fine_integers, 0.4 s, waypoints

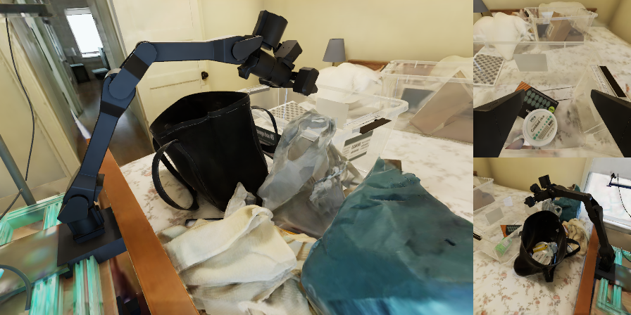R 618 -92 339, 87 -5 -48, -4 -100 3, 86. Camera 112 -554 509, 44 74 -51, 84 -54 -6
61802,-9176,33853,26663,-303,15714,8594

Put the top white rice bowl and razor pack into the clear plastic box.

61829,-9322,34001,26611,-327,15767,8578
